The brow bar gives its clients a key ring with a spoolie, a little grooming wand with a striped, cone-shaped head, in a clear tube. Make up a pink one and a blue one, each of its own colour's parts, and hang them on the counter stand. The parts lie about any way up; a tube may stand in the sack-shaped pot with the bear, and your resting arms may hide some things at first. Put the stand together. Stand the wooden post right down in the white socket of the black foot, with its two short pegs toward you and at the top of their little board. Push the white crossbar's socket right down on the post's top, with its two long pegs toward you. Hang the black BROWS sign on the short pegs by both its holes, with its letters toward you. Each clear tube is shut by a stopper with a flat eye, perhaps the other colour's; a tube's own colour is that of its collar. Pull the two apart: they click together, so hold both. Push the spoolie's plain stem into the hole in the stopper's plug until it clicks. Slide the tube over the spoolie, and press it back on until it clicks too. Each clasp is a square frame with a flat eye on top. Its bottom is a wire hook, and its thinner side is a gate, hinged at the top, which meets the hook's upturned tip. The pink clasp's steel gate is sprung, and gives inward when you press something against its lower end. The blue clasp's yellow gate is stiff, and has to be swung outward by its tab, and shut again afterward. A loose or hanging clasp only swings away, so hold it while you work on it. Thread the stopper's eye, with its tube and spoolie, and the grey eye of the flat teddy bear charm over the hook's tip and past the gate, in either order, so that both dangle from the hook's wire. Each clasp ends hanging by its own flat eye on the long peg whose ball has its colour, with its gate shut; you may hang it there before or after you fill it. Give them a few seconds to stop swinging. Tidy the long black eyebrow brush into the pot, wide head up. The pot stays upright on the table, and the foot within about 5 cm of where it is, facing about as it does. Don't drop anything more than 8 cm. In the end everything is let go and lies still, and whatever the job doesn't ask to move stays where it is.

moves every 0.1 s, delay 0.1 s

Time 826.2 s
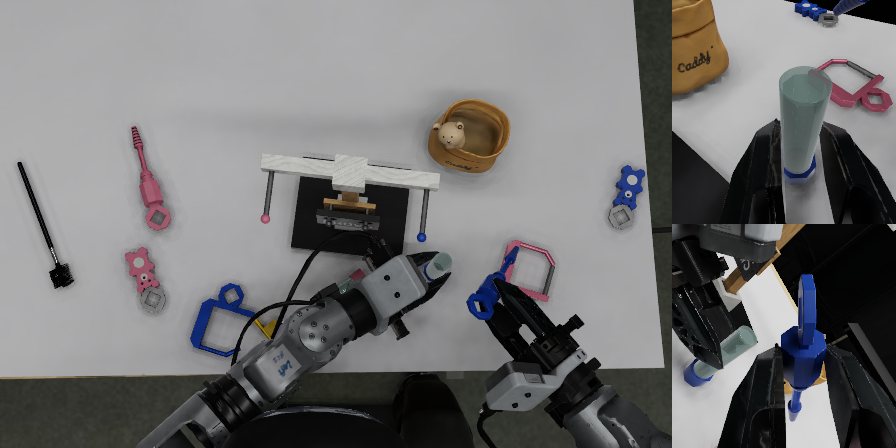C579 R536726276440513579545425548021e574690209 L528749285581535548551500414020e457720232

L501499500500500499481
hold
hold
hold
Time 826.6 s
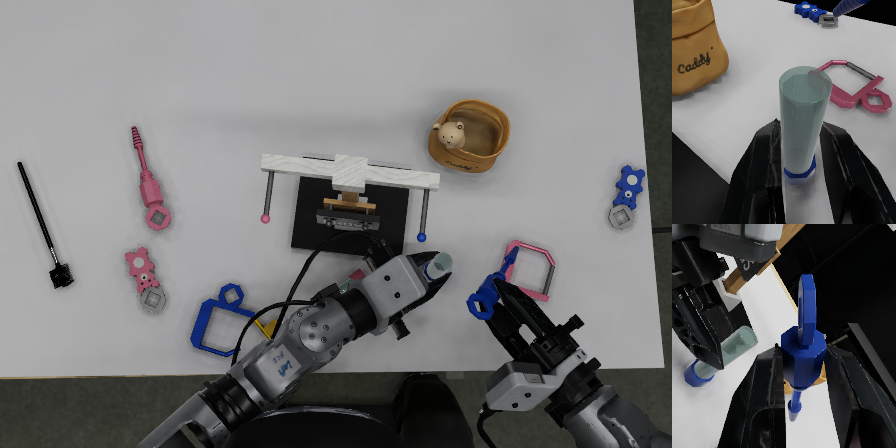C579 R536726276440513579545425548021e574690209 L528749285581535548551500414020e457720232

hold
L500483500
L500468500
L492471492499501499490
L484486483497501499490
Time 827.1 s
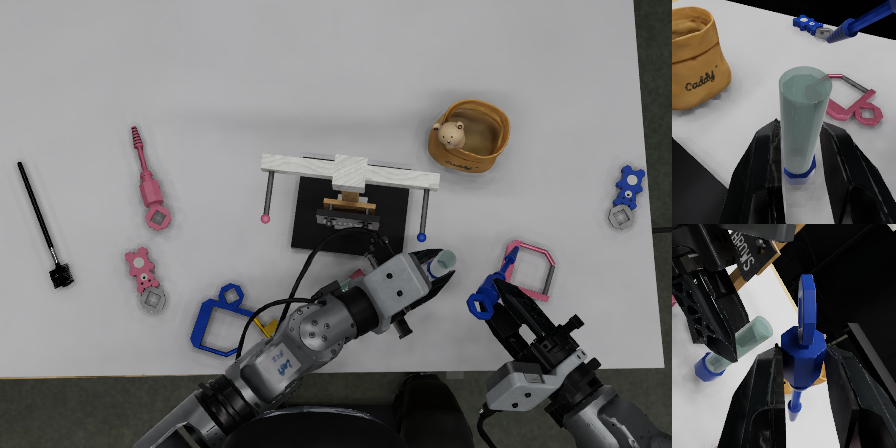C579 R536726276440513579545425548021e574690209 L527742283581535547550499414020e453719230

L472497469495503498490
L467497460494505497490
R494497500504498496490 L461493458492506496490
R487495500509497491490 L460488460491506494490
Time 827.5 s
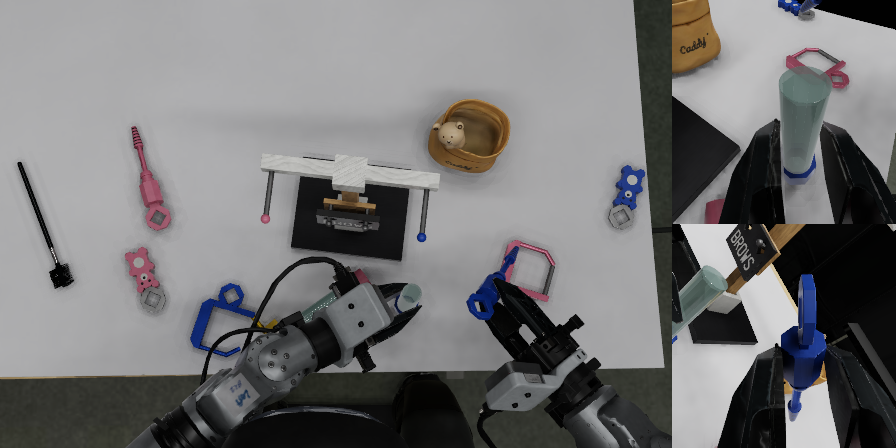C579 R534726275439513578543423547021e574690208 L514743269584538539545490411021e442715221

R476490500517494484490 L454482475486503491490
R469486502524493479490 L450478489481501489490e469475481
R464484501527491475490 L452472513476497488490e477481499
R463484501528491474490 L454471528473494488490
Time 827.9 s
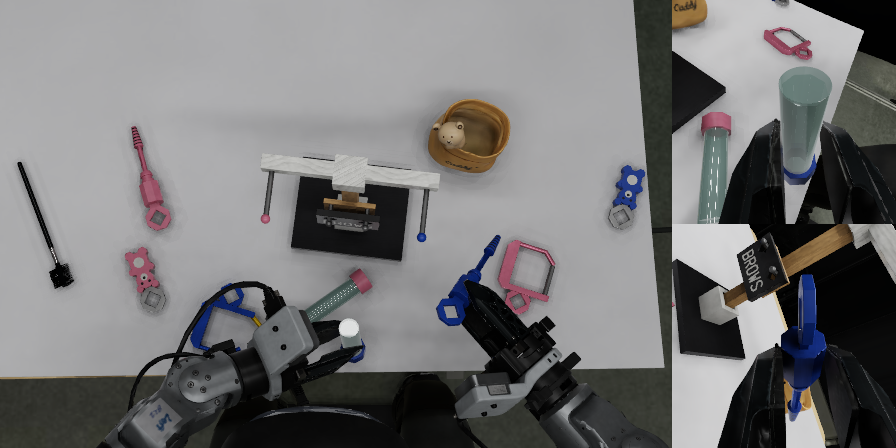C579 R525723275435509576523408531021e572693207 L499737266588537530542469415021e432709217

R462488499528488474490 L456471537471493489490
R460492497526485475490 L457473539469492489490
R457498494524481476490 L457474540469491490490
R456502492522479478490 L457475540468491490490
